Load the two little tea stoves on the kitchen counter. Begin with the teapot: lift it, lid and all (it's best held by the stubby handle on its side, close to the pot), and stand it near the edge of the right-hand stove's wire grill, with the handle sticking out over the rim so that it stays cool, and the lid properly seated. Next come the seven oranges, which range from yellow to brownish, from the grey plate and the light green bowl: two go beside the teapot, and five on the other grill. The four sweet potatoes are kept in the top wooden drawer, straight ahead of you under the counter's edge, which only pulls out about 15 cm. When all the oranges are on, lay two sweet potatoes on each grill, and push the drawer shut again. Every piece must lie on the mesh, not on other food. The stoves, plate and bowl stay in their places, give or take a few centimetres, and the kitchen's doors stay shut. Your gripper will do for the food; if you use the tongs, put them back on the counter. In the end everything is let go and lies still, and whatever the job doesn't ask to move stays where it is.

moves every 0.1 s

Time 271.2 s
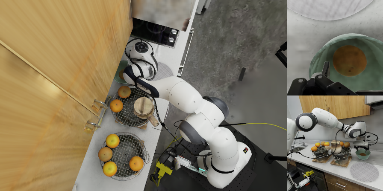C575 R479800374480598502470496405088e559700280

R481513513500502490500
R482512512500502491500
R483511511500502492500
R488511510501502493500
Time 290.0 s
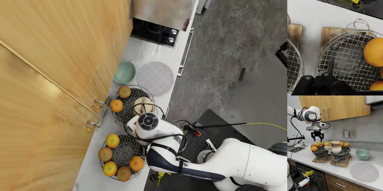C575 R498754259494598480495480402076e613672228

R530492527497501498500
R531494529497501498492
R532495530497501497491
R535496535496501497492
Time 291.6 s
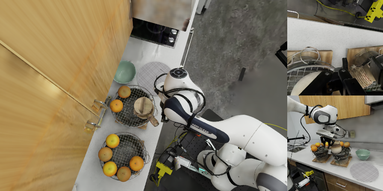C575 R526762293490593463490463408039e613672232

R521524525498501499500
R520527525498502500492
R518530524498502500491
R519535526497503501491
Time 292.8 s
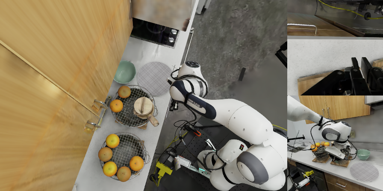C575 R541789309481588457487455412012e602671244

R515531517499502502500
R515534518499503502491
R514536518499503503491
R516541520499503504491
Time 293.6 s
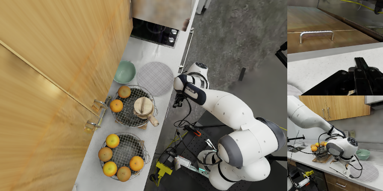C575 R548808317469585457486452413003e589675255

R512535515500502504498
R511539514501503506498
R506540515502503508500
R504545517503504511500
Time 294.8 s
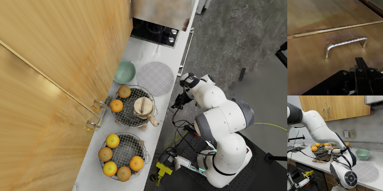C575 R549839322444577469488455411000e575689277

R488518504502501505500
R490514504501500503500
R491512504
R491510504501499502500
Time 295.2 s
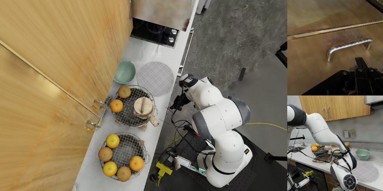C575 R548843322442576470488456411000e573691280

R490510504
R490510503
R490510503500500502500
R491509503
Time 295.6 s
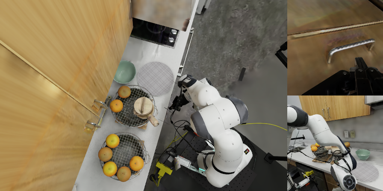C575 R546845321441575471489457411000e572693281

R493507504
R495505504
R496503505
R496502505
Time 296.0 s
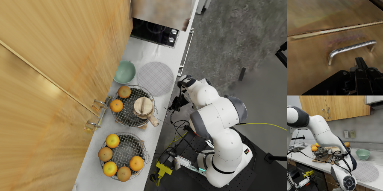C575 R546846321441575471489456411000e572694281

R495501505
R495501504
R496502504
R498502502
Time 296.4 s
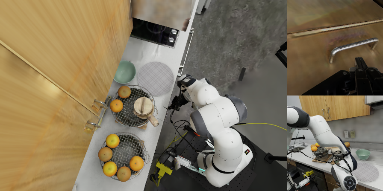C575 R545846322440575471489457411000e572694282

R499502501
hold
hold
hold
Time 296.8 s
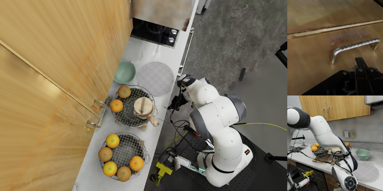C575 R544847323440575471489456411000e572695283

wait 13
R497503498
R493507497
R490511496
R487515496
R488519497
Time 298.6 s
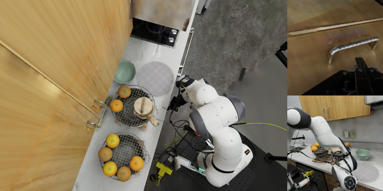C575 R542848321439574470490456411000e571695283

R488521498
R490520500
R491518501
R494515502
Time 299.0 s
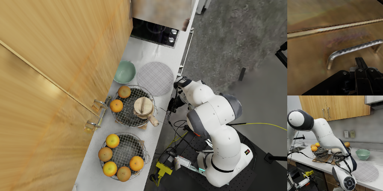C575 R539851320439573470490455411000e570697284

R496511503
R498509503
R499507504
R504509502501501497500
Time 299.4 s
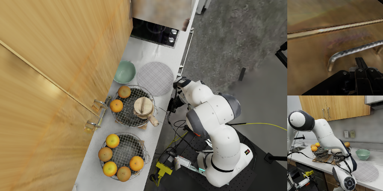C575 R538852320439574470490455411000e569698285

R510512500501501496500
R518514496500501494500
R525515492499501492500
R535515489499501489500
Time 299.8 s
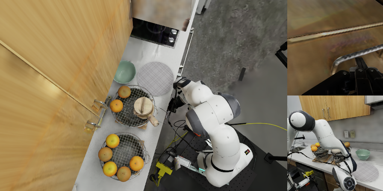C575 R540853320441575471489456411000e569699285

R546516485499502486500
R554516481498502483500
R559514478497501482500
R561510476497501482500
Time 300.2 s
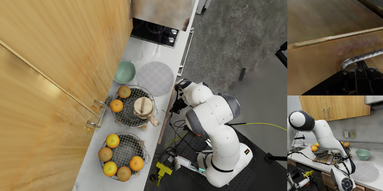C575 R550857318448581472483458411000e569698285

R559507475497501484500
R556503476497501485500
R551500477497501487500
R540499480497501490500
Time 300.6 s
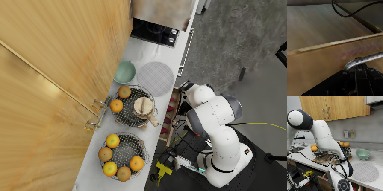C575 R563859314457586471478459411000e569697284

R535498482498501491500
R530497483498501492500
R527497484498500492500
R525496485498500493500
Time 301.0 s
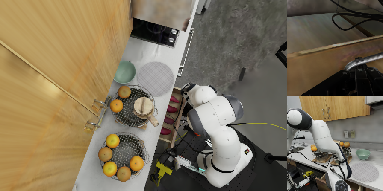C575 R569859312461588471475460412000e570697284

R521496486498500494500
R520496487498501495500
R519496487498501495500
R520496487498501495500
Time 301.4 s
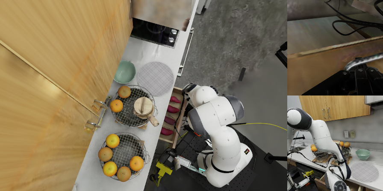C575 R572860311463588471474461412000e571696284

R521496486498500494500
R521496486498500494500
R518496487498500495500
R515496488498500496500
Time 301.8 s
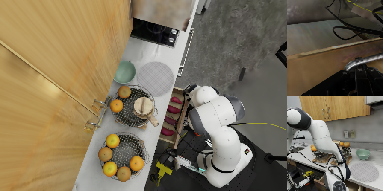C575 R575860310464589471474461412000e571696284

R512495489498500496500
R511495490498500497500
R510495490498500497500
R510495490498500497500
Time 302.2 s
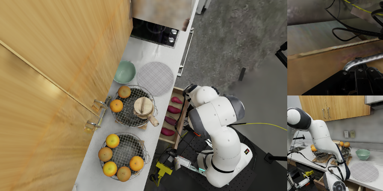C575 R575860310465589471474461412000e571696284

R510496491498501497500
R509497492499501497500
R509499493499501497500
R509500494
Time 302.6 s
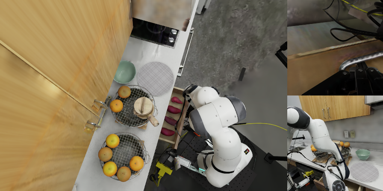C575 R575858309465589471473461412000e571695283

R509500495
R509501495
R509501495
R509502496
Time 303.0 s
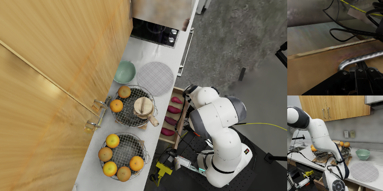C575 R575858308466589471473461412000e572694282

R509502496
R507489502500500500500
R505476509
R511459514
R516446518502501501500
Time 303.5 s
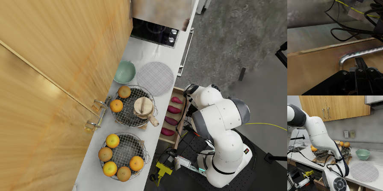C575 R578853311468590470473461412000e575690278

R515434516508503500514
R507426513513506499508
R490427513517506498518
R476429512520506497509
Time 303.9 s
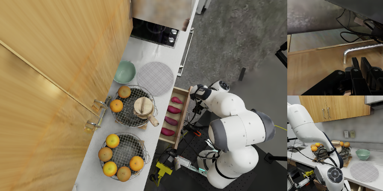C575 R587838315474594478468470410010e585679266

R463438514520505496521
R458446517520505495512
R455459523519504494521
R455470528518503492513
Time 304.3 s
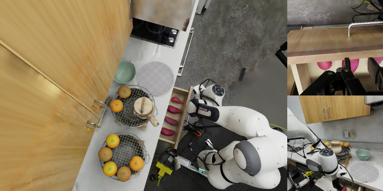C575 R576822321484599500464494407035e602672247

R459487532515503490522
R463501534513502488515
R476507527508502491511
R481519530505502491519
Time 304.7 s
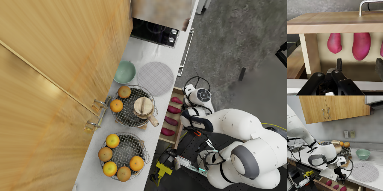C575 R565820326493599513465509407055e598672247

R482528534504502490513
R484528535503502491511
R484536534502502492506
R484542532501502494500
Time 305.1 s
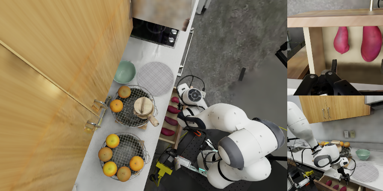C575 R562826331499599516465515408070e589675255

R484544530500501495500
R487536525500501496500
R491534522499502497500
R494530520499503498500
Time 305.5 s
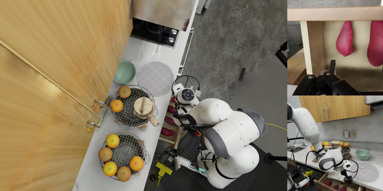C575 R559835335503599516467516407072e579680265

R495527519499503499500
R495525518500503500500
R495521516
R495519514
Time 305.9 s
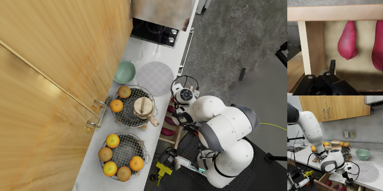C575 R559841337503599517466517407072e576684269

R495517513
R495516513
R496516513
R496517513
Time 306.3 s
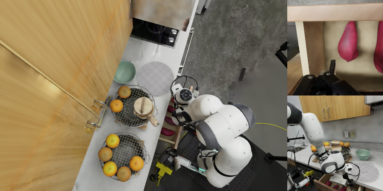C575 R559843337503599517466517407072e575686272

R496515512
R496513511
R495510511
R495508511
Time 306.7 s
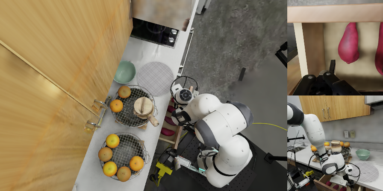C575 R559845338503599517466517407072e574687274

R495507511
R495507510
R497507509
R499506506
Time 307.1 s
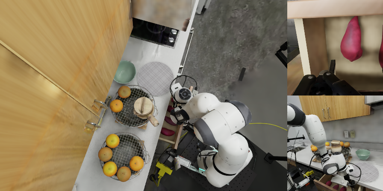C575 R558846340503598517464517408072e573688275

R500504503
hold
R501499499
R501498498
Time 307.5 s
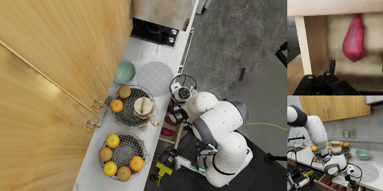C575 R558847341503599517464517408072e572689276

R501497497
R501497497
R501497498
R500497498
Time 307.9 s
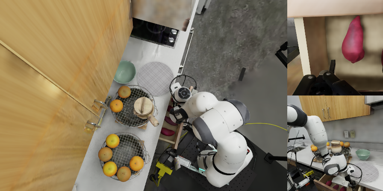C575 R558848340504599516464516408072e572689276

R500496499
R500496499
R500497499
R501498498
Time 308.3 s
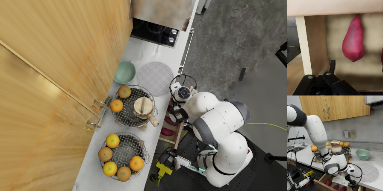C575 R558847341503599516464516408072e573689276

R501500498
R501500498
R501501498
R501501498
R501500498
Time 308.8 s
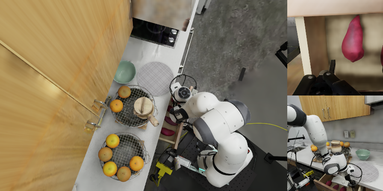C575 R558847340503599516464516408072e573689276

hold
hold
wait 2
R504514503500501501491
R508529504500503501491
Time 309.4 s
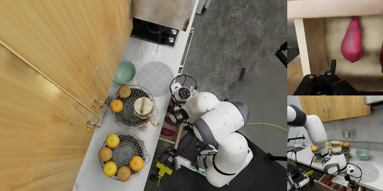C575 R559847340503599515464516408067e573689276

R507529505500503501493
R505536508
R501539511
R497538513
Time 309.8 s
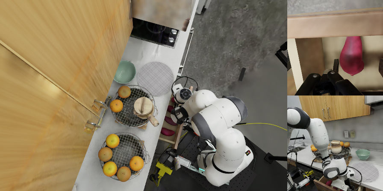C575 R562854339504599514462515409063e572693281

R496537513
R496533513
R496528512
R495521511
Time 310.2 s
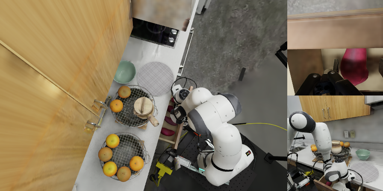C575 R562860340504599514462515409063e570698286

R495516510
R495512509
R495510508
R495510508
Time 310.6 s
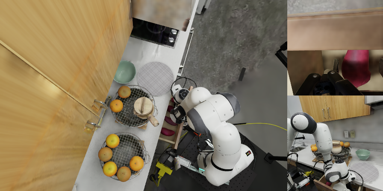C575 R562862341504599514462515409063e570700287

R495510507
R497510506
R498508504
R499505502500501501460
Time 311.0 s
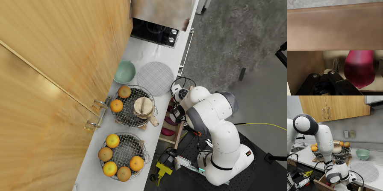C575 R561864342503599515462515409062e570702289

R499501501500501501460
R499498500500501500460
R500497500500501500460
R500497499500500500460
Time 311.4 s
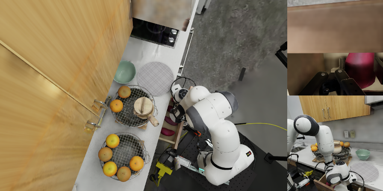C575 R561865343503599516462515409047e570703290

R500497499500500500460
R500497499500500500460
R500497499
R500497499
R500497499
R500497499
R500490498
R500483498
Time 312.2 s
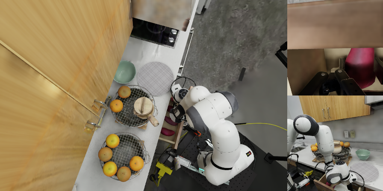C575 R561864344502599516461516409047e570702289

R500473498
R501464496
R502457497
R501452498
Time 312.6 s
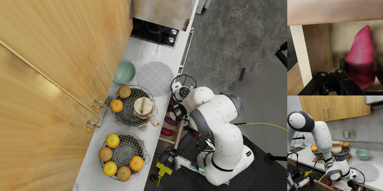C575 R559855346501598517460517410047e573696285

R503450498498500498490
R505450497498499498490
R509451494498500497490
R513452491497500497490
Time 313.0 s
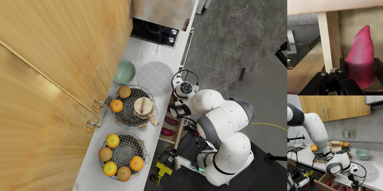C575 R560841348502598517460517410047e577687275

R515452487497503496490
R517453484496505495490
R518450479495510492490
R519448476494515490490
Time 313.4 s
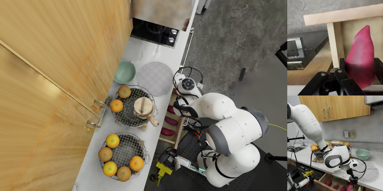C575 R564828345508599514455516412047e583679264

R515442479495513492490
R511437484496510494490
R503439490497505496490
R496443495499503497490
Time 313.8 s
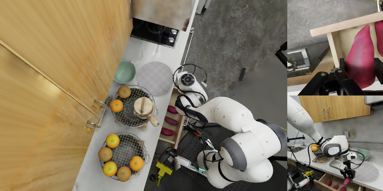C575 R565811341514599509447515417047e592673252

R481446500
R468449503
R455449505
R446450507
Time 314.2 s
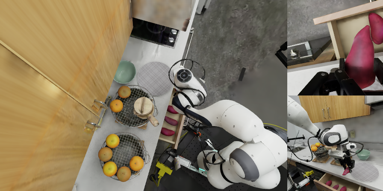C575 R556796342514598510446516417047e597672245

R440451508
R437452509
R436454509496501501490
R435457510495502503490
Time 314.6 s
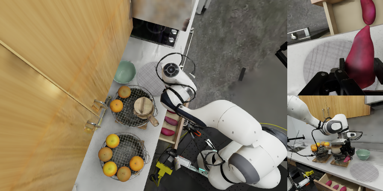C575 R539780344513599511446516417047e594672245

R433461510495502503490
R430464509495502503490
R434473505495501502490
R438481501495501502490
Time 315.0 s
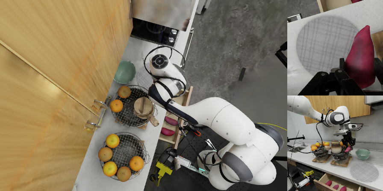C575 R521768345507599509444511418047e589673247

R448489500496501501490
R451497495496501501490
R451502491497500501490
R461505491497500500490
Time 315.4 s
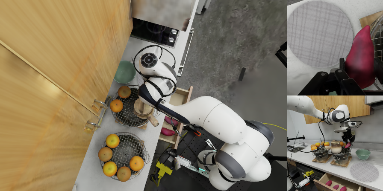C575 R508765344504600508444509418047e583674250

R462512486497500500490
R463518483497500500490
R470518486497500500490
R474523488
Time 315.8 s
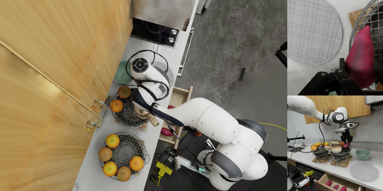C575 R500768339505600507444508417047e580675251

R477525492
R480526495
R484527497
R488525498
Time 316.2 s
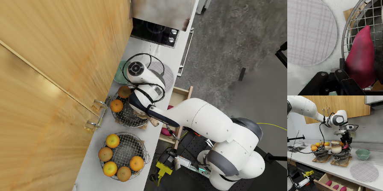C575 R496773338505600506444508417047e577677252

R491523498
R493520498
R493519498
R493518498
